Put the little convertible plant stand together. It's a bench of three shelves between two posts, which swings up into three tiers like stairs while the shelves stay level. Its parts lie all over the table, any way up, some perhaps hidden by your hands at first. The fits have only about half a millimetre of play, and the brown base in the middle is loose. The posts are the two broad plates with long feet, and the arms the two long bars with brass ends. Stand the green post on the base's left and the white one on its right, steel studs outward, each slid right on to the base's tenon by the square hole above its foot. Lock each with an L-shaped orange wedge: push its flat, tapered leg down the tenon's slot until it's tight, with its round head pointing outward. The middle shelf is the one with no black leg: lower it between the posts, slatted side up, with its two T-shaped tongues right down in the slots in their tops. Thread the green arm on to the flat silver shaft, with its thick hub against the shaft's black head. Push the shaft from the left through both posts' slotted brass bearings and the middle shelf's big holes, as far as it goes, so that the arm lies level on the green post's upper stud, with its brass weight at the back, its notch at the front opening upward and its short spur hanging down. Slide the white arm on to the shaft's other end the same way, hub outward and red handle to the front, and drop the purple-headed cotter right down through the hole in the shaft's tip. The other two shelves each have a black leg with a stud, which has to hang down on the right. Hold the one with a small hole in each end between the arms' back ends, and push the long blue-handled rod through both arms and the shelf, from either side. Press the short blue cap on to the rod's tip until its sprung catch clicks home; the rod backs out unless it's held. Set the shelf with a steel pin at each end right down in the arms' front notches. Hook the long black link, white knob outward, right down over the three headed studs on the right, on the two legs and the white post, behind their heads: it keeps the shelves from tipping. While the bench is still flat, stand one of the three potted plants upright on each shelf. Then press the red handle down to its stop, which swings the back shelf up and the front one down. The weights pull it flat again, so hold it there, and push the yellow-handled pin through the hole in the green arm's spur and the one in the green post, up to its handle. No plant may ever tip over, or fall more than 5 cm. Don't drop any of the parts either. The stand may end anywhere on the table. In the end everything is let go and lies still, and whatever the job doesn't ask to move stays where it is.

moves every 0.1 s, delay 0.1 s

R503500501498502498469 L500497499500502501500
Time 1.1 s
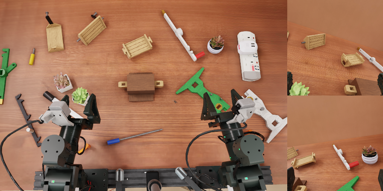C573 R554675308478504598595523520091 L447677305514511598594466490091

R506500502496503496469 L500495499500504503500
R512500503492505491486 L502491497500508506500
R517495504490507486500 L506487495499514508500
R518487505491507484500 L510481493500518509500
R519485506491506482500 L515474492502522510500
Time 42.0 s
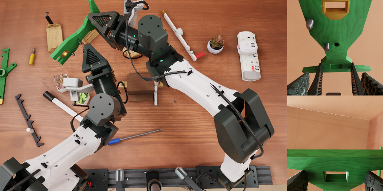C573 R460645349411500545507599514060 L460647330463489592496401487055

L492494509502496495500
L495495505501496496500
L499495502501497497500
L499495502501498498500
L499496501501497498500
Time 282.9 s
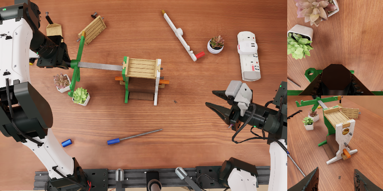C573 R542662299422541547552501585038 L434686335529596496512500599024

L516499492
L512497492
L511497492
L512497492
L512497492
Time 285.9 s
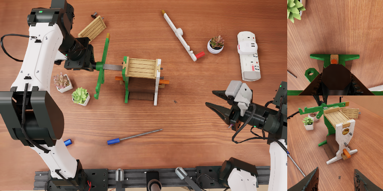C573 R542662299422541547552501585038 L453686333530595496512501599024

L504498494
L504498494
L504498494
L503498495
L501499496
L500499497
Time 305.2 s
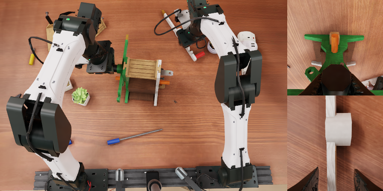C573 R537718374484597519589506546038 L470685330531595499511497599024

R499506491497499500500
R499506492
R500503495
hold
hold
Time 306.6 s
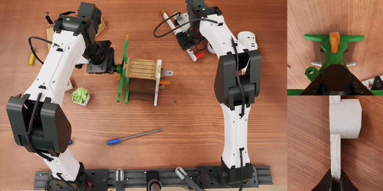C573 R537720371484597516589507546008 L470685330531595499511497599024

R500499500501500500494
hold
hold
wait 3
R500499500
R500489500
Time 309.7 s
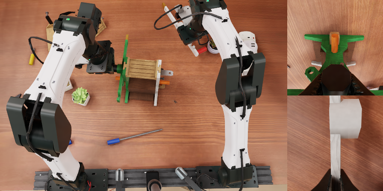C573 R537710371484597516589507546008 L470685330531595499511497599024

R498491483498503499494
R496482474499507499494
R494476467501510500494
R495480472501510500494
R496487469500512499494
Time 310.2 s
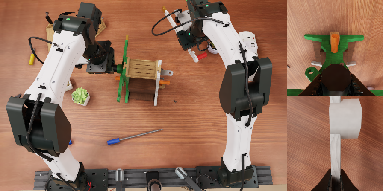C573 R535701360485597518591507541008 L470685330531595499511497599024

R496494465499514499494
R498499463497514498494
R497496464499514499494
R498495464500515499494
R499496463499515498494
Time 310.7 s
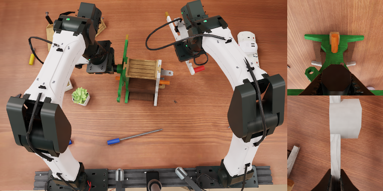C573 R533698346488597520595506529008 L470685330531595499511497599024

R498495463499516498494
R498496462500516498494
R499497464500516498494
R499497464500517498494
R499498463500517498494
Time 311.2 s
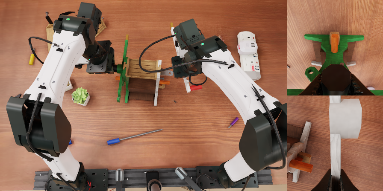C573 R530693330492597524599505515008 L470685330531595499511497599024

R500499463499517497494
R498499466498516497494
R497501472499515497494
R497503477499514497494
R499504480498513496494
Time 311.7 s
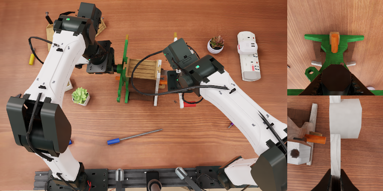C573 R525689316495596526600505502008 L470685330531595499511497599024

R502504485498511496494
R497501488500510497494
R491497489501510498494
R494498493501508497494
R499500499501507497494
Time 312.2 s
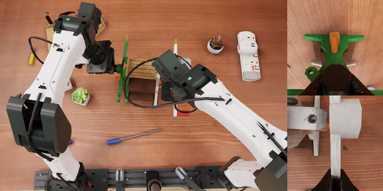C573 R521688309497597526600505494008 L470685330531595499511497599024

R503500504501505497494
R503500505501504497494
R503500504501503497494
R503500504501502497494
R501500504
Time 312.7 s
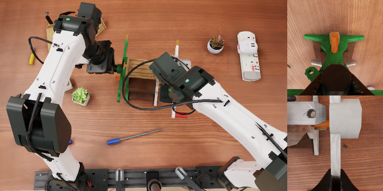C573 R522687310499596527599504490008 L470685330531595499511497599024

R500500503
R500501502
R500503501
R500504501
R500504500
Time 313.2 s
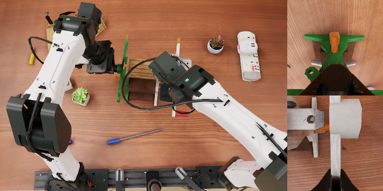C573 R522687310501596528599502490008 L470685330531595499511497599024

hold
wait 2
R497501501
R494501502499501500494
R492501502
R494500501
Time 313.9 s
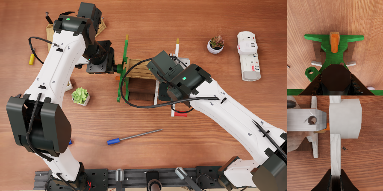C573 R521688311501596527599502489008 L470685330531595499511497599024

R497500500
hold
hold
hold
R496499499
R493499499500499500494 L501500500
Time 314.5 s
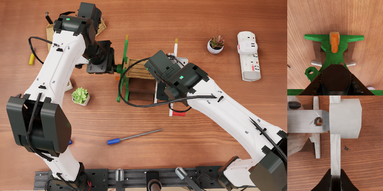C573 R520688311501596527599502489008 L470685330531595499511497599024

R491500500 L502500500
R495500500
R495501500500499501494 L503499499500501499490
R493501500 L504499499
R491500499500498502494 L505499499500501497490
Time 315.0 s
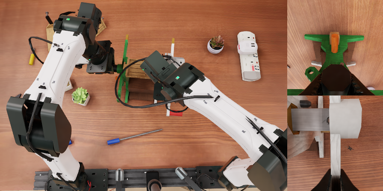C573 R518687311501596527599502490008 L470685330531595499511497599024

R489500499500498502494 L507498499500501497490
R489500499500498503494 L507498498499501497490
R487500499500497503494 L508498497499501496490
R487500499500497503494 L509498498499501496490
R485500498499497504494 L510497498499501496490
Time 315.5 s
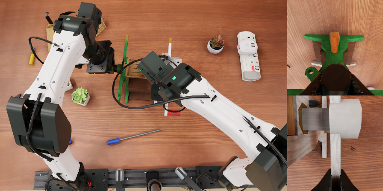C573 R516687311500596528600502491008 L470685330531595499511497599024

R486500498499498504494 L510497498499501495490
R485500498499498503494 L510497498499502495490
R483500498500497503494 L510497498499502495490
R484500498500497503494 L510497498499501495490
R484500498499497503494 L510497498499501495490
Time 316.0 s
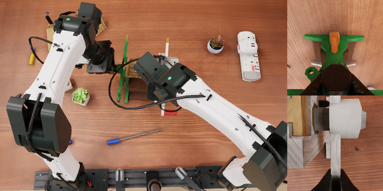C573 R514688312501596529599502490008 L470685330531595499511497599024

R482500498499497503494 L510497498499501495490
R481500498499496504494 L510497498499501495490
R500500500500500500494 L500500500500500500490
R500500500
hold
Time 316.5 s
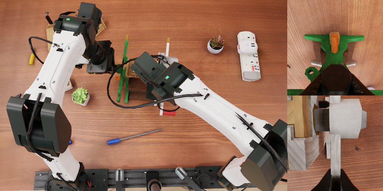C573 R513687312502596528599502488008 L470685330531595499511497599024

hold
R497499500500500501494
R495498500498500502494
R494497501498500503494
R494497501498500503494
R495498500499499503494
R495498501499499503494
R495498500499499503494
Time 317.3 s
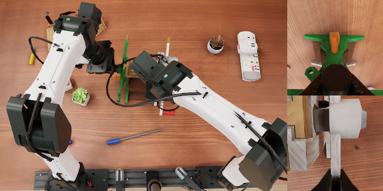C573 R513687312503596527599501487008 L470685330531595499511497599024

R495498500499499503494
R495498500499499503494
R496498501
R498499500
hold
hold
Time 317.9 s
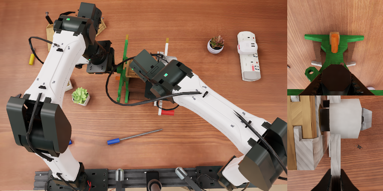C573 R512687312500597526599503488008 L470685330531595499511497599024

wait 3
R499500500
R496500501
R494501501
R495501501
R495501501
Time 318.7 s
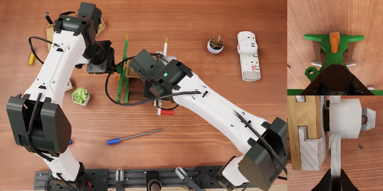C573 R511687312500597526599503488008 L470685330531595499511497599024

R496501501
R496501501
R496500501
R496500500
R496501500
R497501500
R497501500
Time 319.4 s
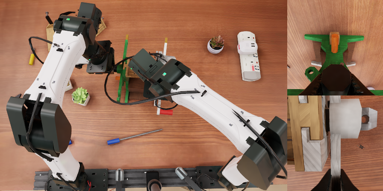C573 R511687312500597526599503487008 L470685330531595499511497599024

hold
hold
hold
R500501500500500500530
R500500500500500500530
R502501499499500499518
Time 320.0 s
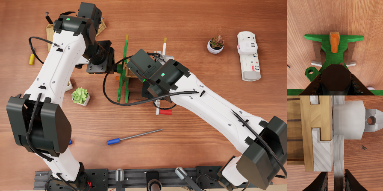C573 R509686313498596527599505489036 L470685330531595499511497599024

R506503498
R506503499
R506503499
R506499499499501500500
R504494499501501501500
R503484496
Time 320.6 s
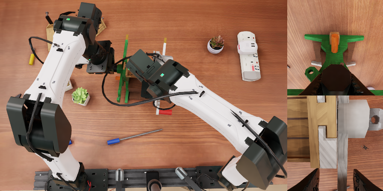C573 R509687312499596527599504489036 L470685330531595499511497599024

R503474494
R504455492502501502500
R503440489503501504500
R514456498500504502500
R525477509498507501500
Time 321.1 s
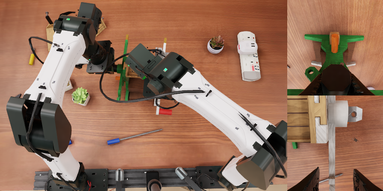C573 R512673309502597524599501489036 L470685330531595499511497599024

R534496514494509498500
R541505511492509499500
R539510506491508501500
R541515499489507501500
R543518492488506502500
